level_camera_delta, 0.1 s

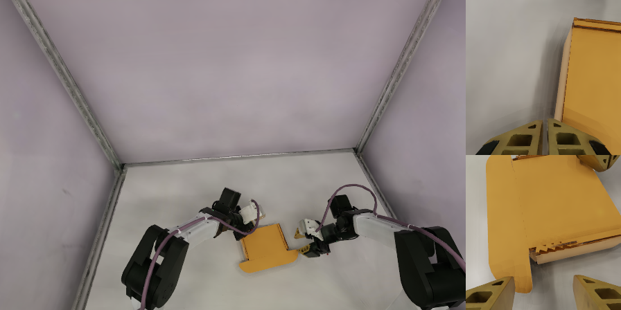R 201 819 341, -79 61 -1, -2 0 100, 40. L 45 833 415, 61 75 24, 37 0 -93, 0. Camera 884, -2 73 68, 100 3 0

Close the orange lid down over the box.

R497496502498499505499 L497505499498499503500
